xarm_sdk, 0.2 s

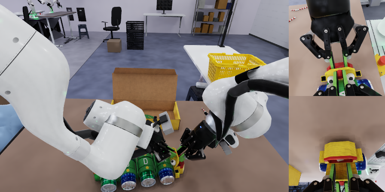R 289 -132 74, -8 57 -82, -99 -15 0, 28. L 284 -95 92, 12 -74 -66, -99 -16 0, 14. Camera -113 2 595, 84 1 -54, 2 -100 1
right.set_servo_cartesian([288.8, -132.2, 73.8, 179.9, 35.2, -81.7])
right.set_gripper_position(267)
left.set_servo_cartesian([283.8, -95.2, 92.0, 179.9, -48.7, -80.8])
left.set_gripper_position(133)

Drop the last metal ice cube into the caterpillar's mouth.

right.set_servo_cartesian([289.7, -139.6, 80.8, 179.9, 35.1, -81.7])
right.set_gripper_position(264)
left.set_servo_cartesian([283.5, -94.9, 91.9, 179.9, -48.7, -80.8])
left.set_gripper_position(0)
